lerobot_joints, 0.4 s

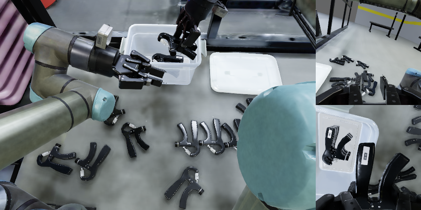R joints 93 -69 75 -88 -67 -98, 585 -30 276, -17 39 -91, -97 -21 10, 61. L joints 68 -88 127 -169 -160 -147, 378 26 353, -15 -95 -26, -96 8 26, 35. Camera 75 1 765, 47 5 -88, 5 -100 -2
{"right_j1.pos": 93.3, "right_j2.pos": -69.4, "right_j3.pos": 75.5, "right_j4.pos": -87.7, "right_j5.pos": -66.6, "right_j6.pos": -98.5, "right_grip.pos": 70, "left_j1.pos": 67.8, "left_j2.pos": -88.0, "left_j3.pos": 126.6, "left_j4.pos": -169.4, "left_j5.pos": -159.7, "left_j6.pos": -147.4, "left_grip.pos": 40}

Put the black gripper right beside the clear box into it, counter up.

{"right_j1.pos": 99.6, "right_j2.pos": -57.7, "right_j3.pos": 64.4, "right_j4.pos": -97.8, "right_j5.pos": -81.3, "right_j6.pos": -80.5, "right_grip.pos": 24, "left_j1.pos": 67.8, "left_j2.pos": -88.0, "left_j3.pos": 126.6, "left_j4.pos": -169.4, "left_j5.pos": -159.7, "left_j6.pos": -147.4, "left_grip.pos": 40}
